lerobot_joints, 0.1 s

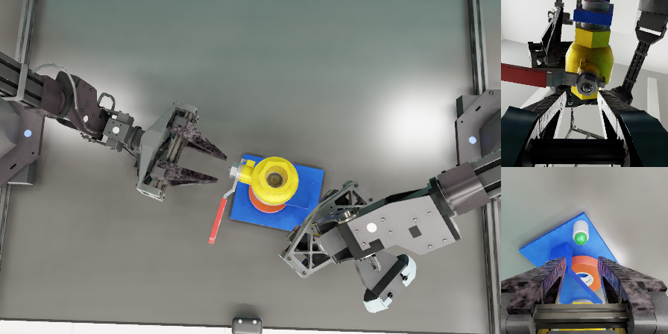R joints 26 13 15 -9 59 -106, -155 -104 88, 10 10 -99, -74 67 0, 34. L joints -1 20 57 18 -80 172, -74 53 132, -33 -95 2, 94 -33 -9, 33. Camera -194 5 811, 18 -1 -98, 3 -100 1
{"right_j1.pos": 26.4, "right_j2.pos": 13.2, "right_j3.pos": 15.5, "right_j4.pos": -9.0, "right_j5.pos": 59.0, "right_j6.pos": -106.4, "right_grip.pos": 54, "left_j1.pos": -1.1, "left_j2.pos": 20.3, "left_j3.pos": 57.3, "left_j4.pos": 17.5, "left_j5.pos": -79.7, "left_j6.pos": 171.6, "left_grip.pos": 53}

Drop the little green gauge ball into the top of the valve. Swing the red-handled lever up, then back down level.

{"right_j1.pos": 26.4, "right_j2.pos": 13.2, "right_j3.pos": 15.5, "right_j4.pos": -9.0, "right_j5.pos": 59.0, "right_j6.pos": -106.4, "right_grip.pos": 54, "left_j1.pos": -3.7, "left_j2.pos": 17.5, "left_j3.pos": 59.4, "left_j4.pos": 14.2, "left_j5.pos": -79.1, "left_j6.pos": 161.6, "left_grip.pos": 53}
